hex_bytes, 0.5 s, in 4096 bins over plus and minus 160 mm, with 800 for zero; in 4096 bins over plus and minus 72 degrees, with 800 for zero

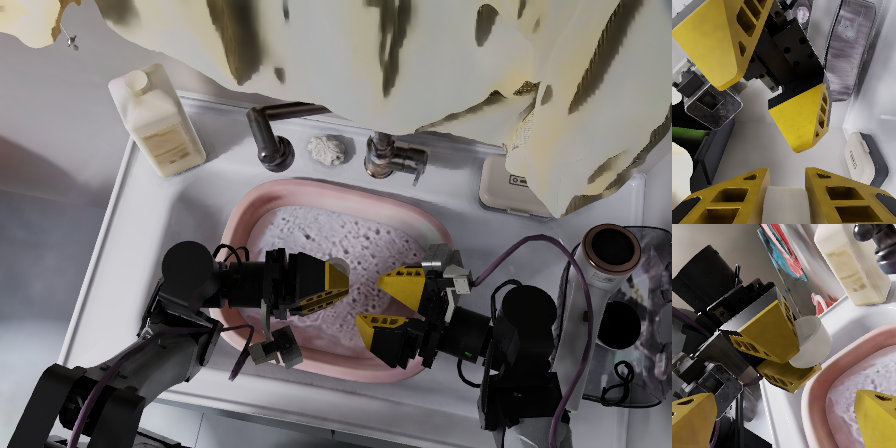R 49 856 184, -92 13 37, 38 56 74, 71. L 4 866 206, 100 -1 -1, 1 100 -9, 18. Camera 1085, 0 95 31, 100 0 0

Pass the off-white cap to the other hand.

82F7D98716B97CF9C73CB7AA8677A47F770A8F2FFF
